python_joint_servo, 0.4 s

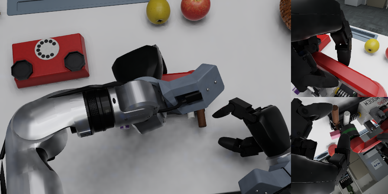R joints 8 -42 21 13 -22 -39 -33, 225 -133 89, 30 73 -61, 76 20 61, 46, tips 3 55 130, 1 110 124, -41 42 60. L joints -76 25 -77 -1 -86 68 81, 314 -27 135, 6 -32 -95, -100 -1 -6, 23, tips 6 -68 119, 2 -105 125, -40 -49 61. Camera 54 30 776, 34 -3 -94, -8 -100 0
right.servo_j([0.140, -0.738, 0.366, 0.227, -0.388, -0.677, -0.568])
right.gripper.move(0.046)
right.move_thumb(0.003, 0.055, 0.130)
right.move_index(0.001, 0.110, 0.124)
right.move_middle(-0.041, 0.042, 0.060)
left.servo_j([-1.325, 0.438, -1.343, -0.012, -1.503, 1.183, 1.413])
left.gripper.move(0.023)
left.move_thumb(0.006, -0.068, 0.119)
left.move_index(0.002, -0.105, 0.125)
left.move_middle(-0.040, -0.049, 0.061)

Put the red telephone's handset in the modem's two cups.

right.gripper.move(0.050)
right.move_thumb(0.003, 0.056, 0.129)
right.move_index(0.001, 0.109, 0.124)
left.servo_j([-1.303, 0.451, -1.358, -0.024, -1.483, 1.170, 1.403])
left.gripper.move(0.006)
